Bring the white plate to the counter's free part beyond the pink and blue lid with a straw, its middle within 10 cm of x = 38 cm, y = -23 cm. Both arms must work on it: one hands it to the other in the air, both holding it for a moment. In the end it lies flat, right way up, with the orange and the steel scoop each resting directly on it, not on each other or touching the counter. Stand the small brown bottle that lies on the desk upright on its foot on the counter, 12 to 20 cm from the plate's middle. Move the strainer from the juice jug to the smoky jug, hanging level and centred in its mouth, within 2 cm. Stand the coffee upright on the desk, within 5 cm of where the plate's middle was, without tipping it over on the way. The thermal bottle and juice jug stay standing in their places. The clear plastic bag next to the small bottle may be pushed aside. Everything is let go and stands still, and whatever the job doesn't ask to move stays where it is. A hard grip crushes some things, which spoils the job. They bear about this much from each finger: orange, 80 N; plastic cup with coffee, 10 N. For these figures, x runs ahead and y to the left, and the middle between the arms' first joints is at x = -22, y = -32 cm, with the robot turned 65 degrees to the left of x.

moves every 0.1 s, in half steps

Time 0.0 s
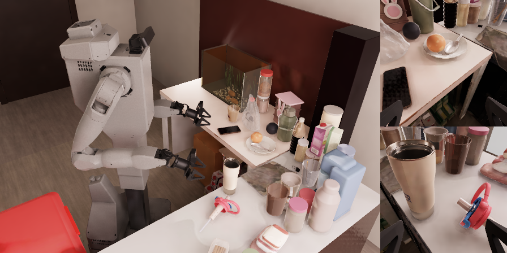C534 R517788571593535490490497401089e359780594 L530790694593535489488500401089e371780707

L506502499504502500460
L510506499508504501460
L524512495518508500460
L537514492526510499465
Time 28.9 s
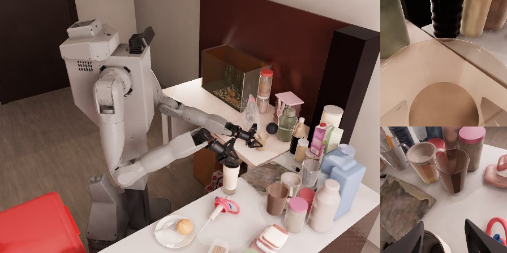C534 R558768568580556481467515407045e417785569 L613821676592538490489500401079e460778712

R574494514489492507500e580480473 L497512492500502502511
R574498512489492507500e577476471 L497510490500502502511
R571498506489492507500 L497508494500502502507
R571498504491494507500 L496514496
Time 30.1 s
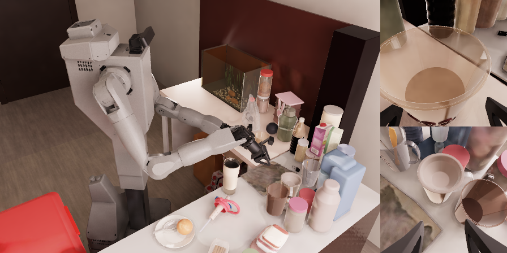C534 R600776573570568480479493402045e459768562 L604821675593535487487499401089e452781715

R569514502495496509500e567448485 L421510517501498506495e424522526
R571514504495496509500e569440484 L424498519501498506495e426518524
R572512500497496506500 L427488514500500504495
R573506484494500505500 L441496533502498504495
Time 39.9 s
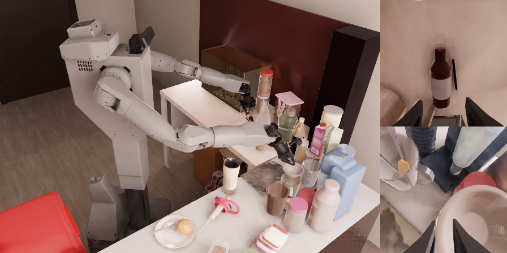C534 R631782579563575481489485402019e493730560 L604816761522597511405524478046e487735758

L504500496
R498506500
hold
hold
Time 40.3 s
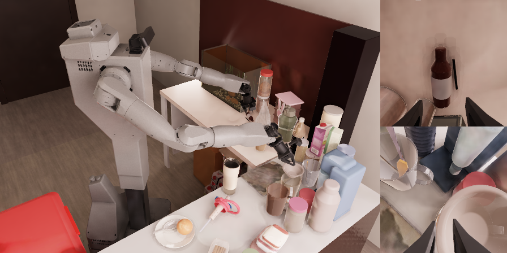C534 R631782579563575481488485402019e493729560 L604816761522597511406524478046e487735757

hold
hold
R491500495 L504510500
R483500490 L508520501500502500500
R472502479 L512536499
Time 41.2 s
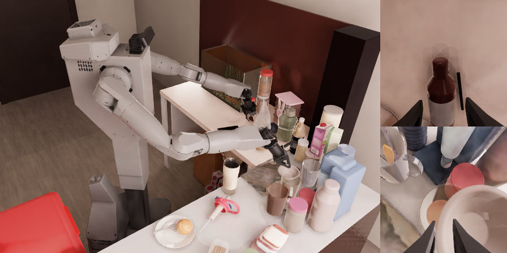C534 R623782573563575481488485402019e486732548 L607828763522597510405524480046e493738746

R463506474e474494449 L510520497
R465500472 L506512495500500500495
R468494469 L504506496500500500495
R467500471 L504502498500500500490
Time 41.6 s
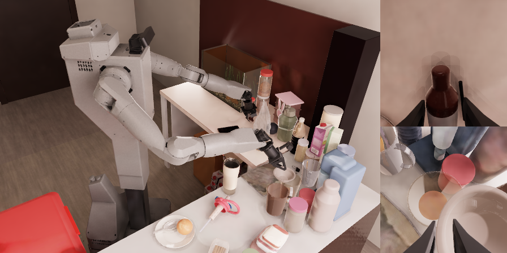C534 R617781568564575481489485402019e481732539 L608830762522597510405524479039e496738741

R463508474 L504498500500500500490
R463512474 L502496498500502500490
R465512472e474494461 L502498498500502500490
R477516474e483490470 L498492498500500500495
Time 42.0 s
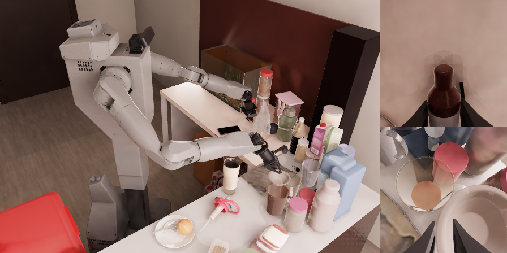C534 R610784563563575481489485402019e476732533 L608830762522597510405524480033e496738741

R487518475 L498484496500500500495
R499506488 L494470497500500500495
L489462507500498500505
R501500506 L488468515
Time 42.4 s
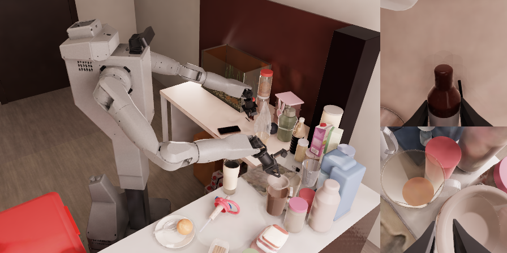C534 R609785560563575480488484402019e475731530 L608824759523597510405525481033e493737748

R501500506 L489476511
R501500506e506486495 L490480505
R500500504e505482493 L492480499
R502494500 L494482501
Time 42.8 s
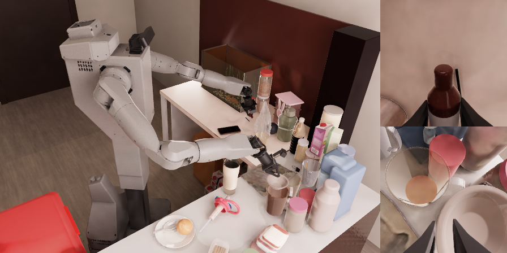C534 R609786562563576481489485402019e475730530 L607820760523597510405524481033e490736753

R504492496 L496482502
L497488506
R498504498 L494490505
L494486503
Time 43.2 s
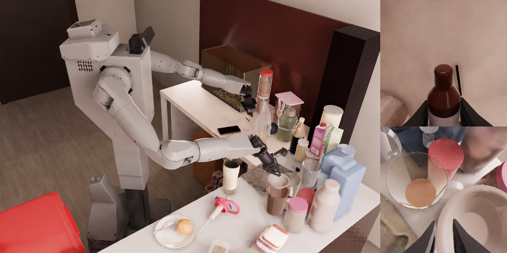C534 R609785561563575481488485402019e475729530 L606818760523597510405524481033e489735755

L496486502
Re504486496 L496492504
Re504486496 L496498504
R502494498 L496500504
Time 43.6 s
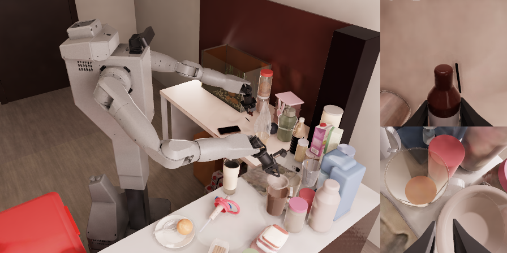C534 R609786561563575481488485402019e476728529 L606817760523597510405525481033e489735756

R502494498
hold
R498504502
hold
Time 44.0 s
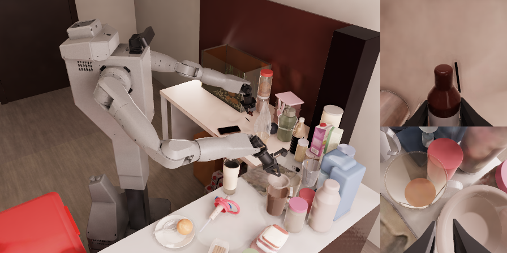C534 R609785561563575481488485402019e476728529 L606817760523597510405524480033e488735756

hold
hold
hold
R502512500 L491494493498502500500
R504524498 L483490488496502500500
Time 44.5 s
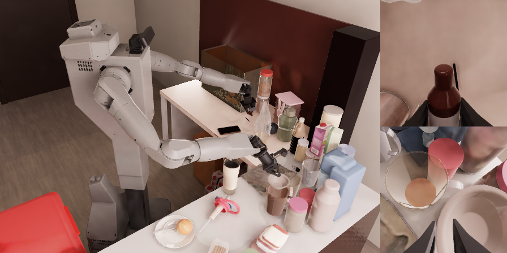C534 R609785561563575481488485402019e476728529 L605816759523597509405524481033e487735758

R504540496 L464482480492502501500
R504548500 L447476476490502501500
R500552504 L441474474488502501500
R498544502 L441476476490502501500
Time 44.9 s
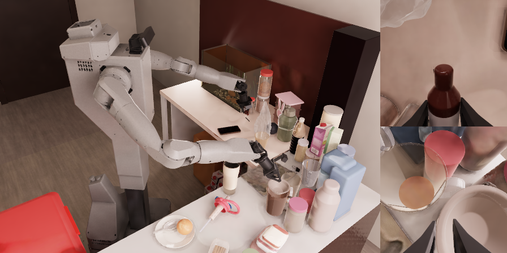C534 R610793559563575481488485402019e477730531 L595811752522597501405522479033e478734768

R498534502 L440478470488504499500
R500526498 L442478466488504499500
R500516500 L444482464488504501500
R498510504 L447484460488504501500
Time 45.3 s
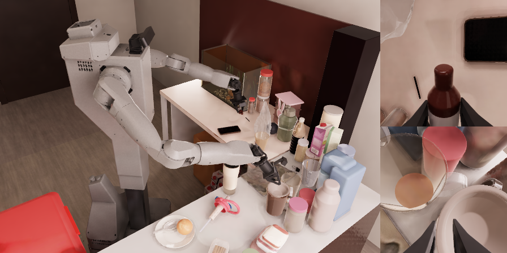C534 R610797558563575481488485402019e477731533 L584806744522597491404519480033e469732776

R499506506 L451486453488504499500
R498504504500498500514 L454490449488504499500
R498504502500500500509 L454494447486504500500
L456496447486504500500
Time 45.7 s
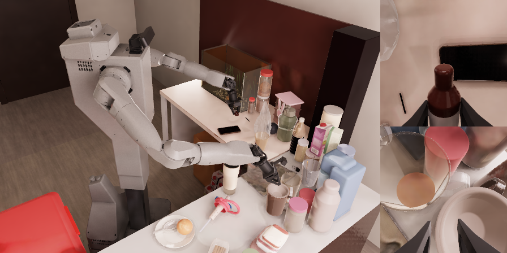C534 R610797559563575481488485402028e477731533 L575803733522595480404518480033e463732781

R496484500 L460500444486504502500
R496464500 L463504440486502502500
R496456502 L467504437486502500500
R483444492 L464506432486504500500
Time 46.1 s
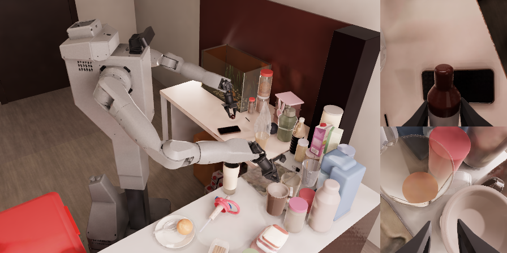C534 R608793561563575481489485402028e475730531 L568802721521593470403515480033e459734782

R469436489 L466506431486504500500e483526492
R461438492 L468506433486504500500e483528490
R471458489 L466510429484504502500
R481476492 L459512424484506502500
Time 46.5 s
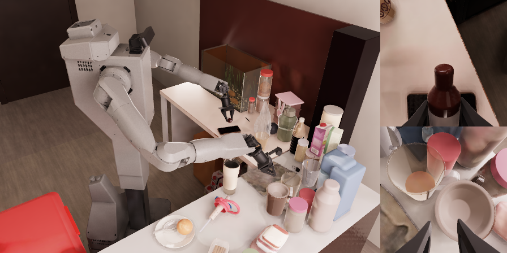C534 R602783560564575481488485402028e471727524 L562802709520590460403513481033e456737781

R485486494 L464508428484504500500
R490492499 L468504431484504500500
R496494498 L468504429484504500500
R499498494 L468504427484504500500
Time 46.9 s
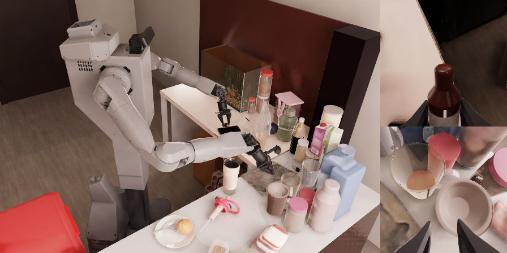C534 R601781561564575481489485402028e470727523 L556803696519585451402511481033e454741779

R499498492e503484494 L466504425484504500500
R500498496e503482494 L468504427484504500500
R504492496 L468502427484506500500
R506490497 L468502427484506500500
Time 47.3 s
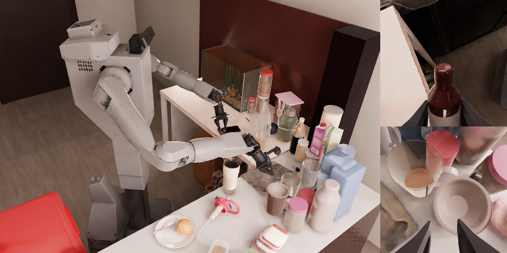C534 R601782560563575481488485402028e470725522 L549804682517580442402509483033e452746776

L468502425484504500500
R498504502 L468502427484504500500
L466500425482504500500
L468500425482504500500e483542470
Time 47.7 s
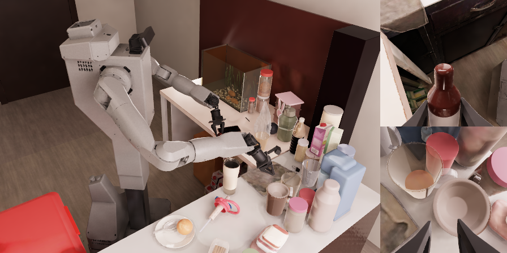C534 R601781560563575481488485402028e471725522 L543804669516573433402507484033e450752772

Re504486496 L468500427482504500500e482542468
Re504484496 L465502423482504500500
R502494498 L463504424484504500500
R502494498 L466502425484504500500
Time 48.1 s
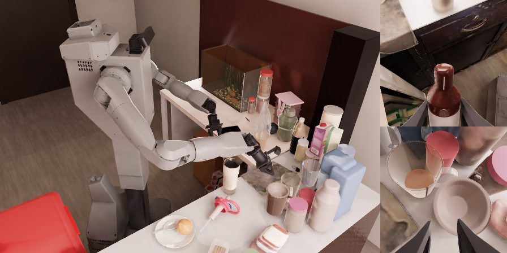C534 R601781560563575481488485402028e471723522 L538804656515565426401505485033e447759767

L466500425482506500500
R498504500 L466500425482506500500
L466500425484504500500
L466502425484504500500
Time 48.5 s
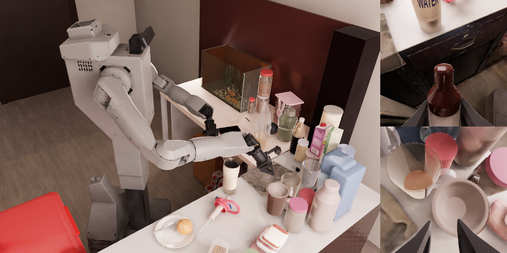C534 R601781560563575481488485402028e471723521 L531804643512557419401504487033e445765761

L463500424482504500500
L466500425482504500500
Re504488498 L466500425482504500500
Re504486498 L466500425484504500500
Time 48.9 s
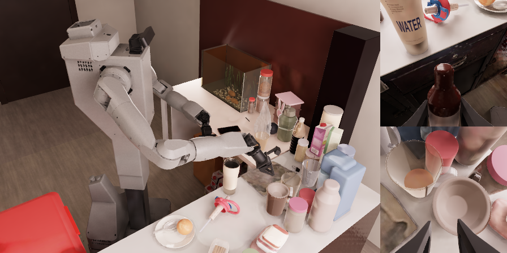C534 R600782560563575481488485402028e471722521 L525804629510548413401503490033e443770753

R502496498 L468502427484502500500
R502496498 L470502425484502500500e480534448
L472502425484504500500
L469502423484504500500
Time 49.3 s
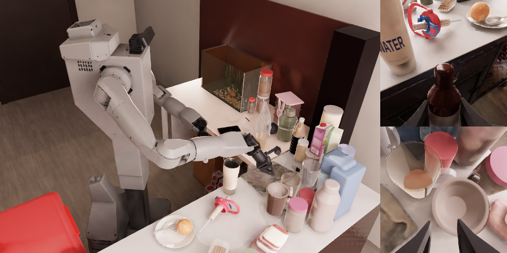C534 R601781560563575481488485402028e472722521 L519805615508539408400501492033e440776744

L471502423486504500500
L476500424486502500500
L475500422486502500500
L475502422486502500500
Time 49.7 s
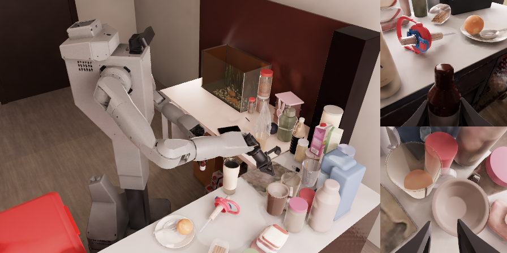C534 R601781560563575481488485402028e472721521 L514806602507530405400500493033e439780734

L477502422486502500500
Re504488498 L479502422488502499500
Re504488498 L479502422488502499500
R504494498 L481502422488504499500
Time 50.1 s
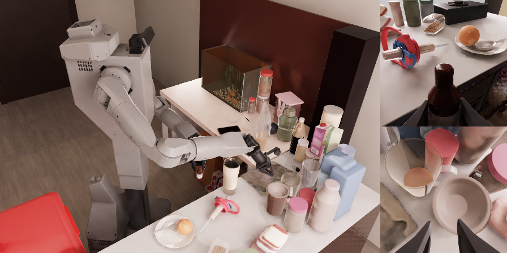C534 R600782560563575481488485402028e472720521 L510808588505523403400499495033e438784724

R504494500 L485500421488502499500
L489498421488502499500e496514428
R498504502 L487500421488502499500
L481500418488504499500
